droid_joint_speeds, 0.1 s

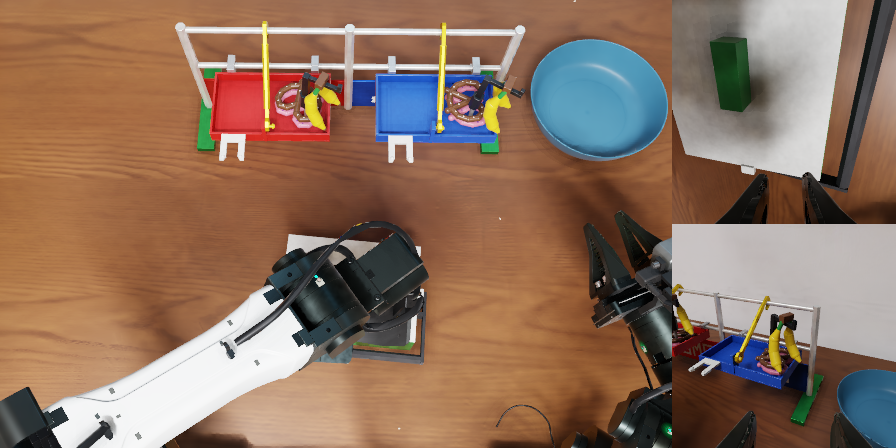R joints -31 31 12 16 -54 -2, 259 -253 238, 93 37 -4, 37 -93 0, 34. L joints -55 84 65 -66 -13 39, 188 56 137, 24 6 -97, -97 7 -24, 16. Camera 28 32 901, 33 1 -94, 1 -100 -1

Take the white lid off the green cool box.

[0.00, 0.00, 0.00, 0.00, 0.00, 0.00, 0.63, 0.22, 0.44, 0.55, -0.30, 0.25, 0.23, 0.82]
